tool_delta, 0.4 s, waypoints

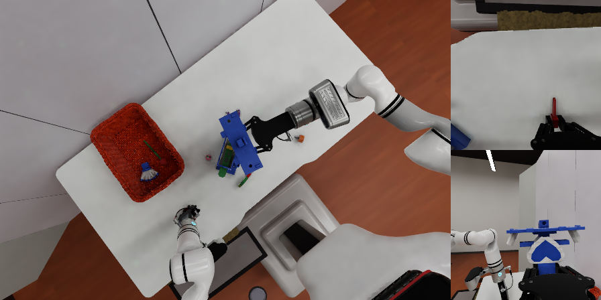R 33 525 63, -90 1 -44, -44 -6 90, 30. L -136 810 -139, -17 97 19, -77 -1 -64, 15. Camera 825, 0 100 9, 100 0 0

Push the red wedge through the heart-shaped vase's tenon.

R500500500500500500470 L499500493500500500485
